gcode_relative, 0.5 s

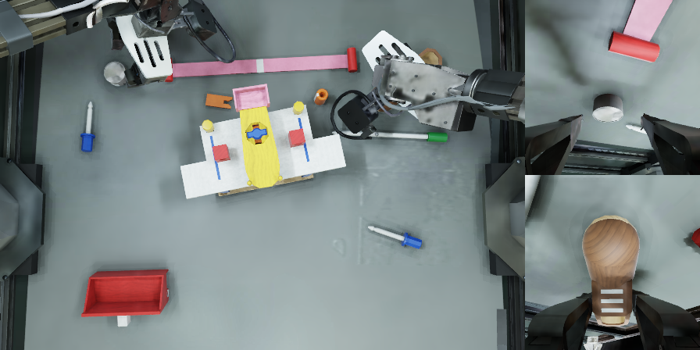R 247 -259 26, 30 -40 -87, 79 61 0, 37. L 255 230 46, -18 46 -87, -94 -35 1, 58. Camera 24 -4 714, 7 0 -100, 0 -100 -1

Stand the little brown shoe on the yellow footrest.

T1 G91 G1 X-1.2 Y1.0 Z30.1 A0.6 B-0.4 C0.4 S0.0
T2 G91 G1 X0.4 Y-0.3 Z0.8 A0.0 B0.0 C0.0 S58.8
